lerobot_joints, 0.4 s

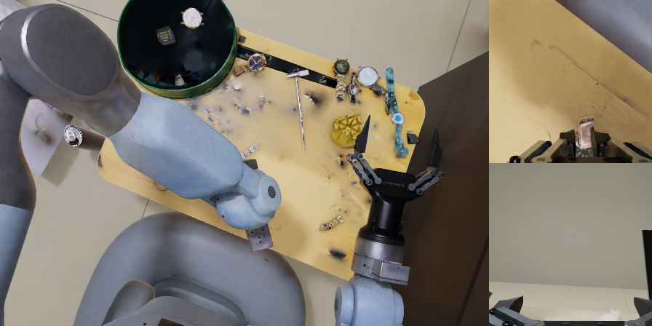R joints -88 69 24 121 15 4 5, 475 -188 350, 98 19 3, 19 -98 1, 103. L joints -22 -81 102 -101 -16 36 37, 272 -13 51, -1 -1 -100, -59 81 -1, 16. Camera 293 9 1056, 4 1 -100, 37 -93 1
{"right_j1.pos": -87.6, "right_j2.pos": 69.0, "right_j3.pos": 24.3, "right_j4.pos": 120.7, "right_j5.pos": 15.2, "right_j6.pos": 3.9, "right_j7.pos": 5.2, "right_grip.pos": 100, "left_j1.pos": -22.2, "left_j2.pos": -80.9, "left_j3.pos": 102.3, "left_j4.pos": -100.6, "left_j5.pos": -15.5, "left_j6.pos": 35.9, "left_j7.pos": 36.7, "left_grip.pos": 16}

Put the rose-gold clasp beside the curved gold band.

{"right_j1.pos": -87.6, "right_j2.pos": 69.0, "right_j3.pos": 24.3, "right_j4.pos": 120.7, "right_j5.pos": 15.2, "right_j6.pos": 3.9, "right_j7.pos": 5.2, "right_grip.pos": 100, "left_j1.pos": -17.1, "left_j2.pos": -85.1, "left_j3.pos": 96.3, "left_j4.pos": -96.5, "left_j5.pos": -12.9, "left_j6.pos": 38.1, "left_j7.pos": 39.5, "left_grip.pos": 2}
